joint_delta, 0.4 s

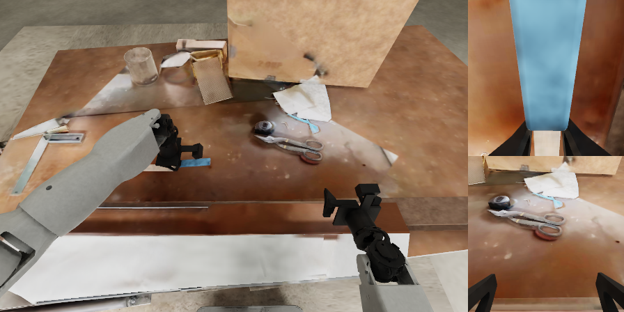R joints 31 -4 -3 127 -5 -27 0, 441 -248 183, 93 -1 -37, -1 -100 -1, 89. L joints 37 46 -53 -89 -32 33 83, 581 261 116, 2 1 -100, -100 1 -2, 26. Torso joints -275. Base. Camera 164 57 787, 56 0 -83, -1 -100 -1

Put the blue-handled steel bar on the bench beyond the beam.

L569388469698491430427474
